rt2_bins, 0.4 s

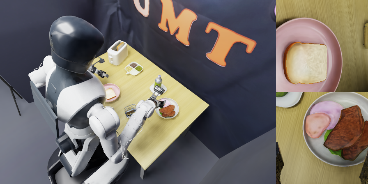R 455 -229 219, 81 16 -57, 18 -98 -2, 85. L 327 271 157, 58 -60 -55, -15 -74 65, 119. Camera -118 -613 1256, 39 43 -81, 74 -67 0

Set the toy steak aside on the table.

0 132 126 124 127 131 126 76 199 170 156 183 120 153 0
